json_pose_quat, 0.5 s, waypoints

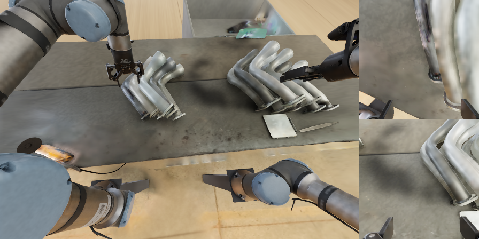R 372 -455 426, 49 -2 -87, -2 -100 1, 88. L 493 200 296, -21 13 -97, 37 -90 -21, 87. Camera 81 -3 749, 42 -6 -91, -7 -100 3
{"right": {"position": [0.372, -0.455, 0.426], "rotation": [0.010, 0.967, -0.009, 0.253], "gripper": 0.088}, "left": {"position": [0.493, 0.200, 0.296], "rotation": [0.087, -0.971, -0.201, 0.091], "gripper": 0.087}}

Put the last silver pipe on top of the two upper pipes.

{"done": true}
